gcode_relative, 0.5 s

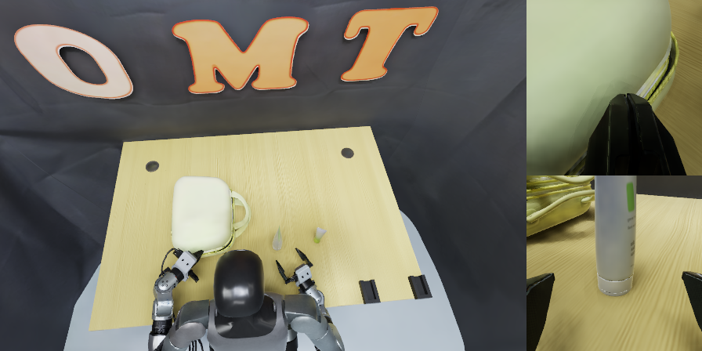R 208 -145 52, 88 48 -2, 48 -88 -1, 81. L 219 166 117, 71 -57 -41, -68 -71 -18, 0. Camera -84 -29 1156, 50 -3 -86, -5 -100 1

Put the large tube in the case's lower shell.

T1 G91 G1 X32.5 Y18.9 Z-1.9 A0.1 B0.0 C0.6 S81.8
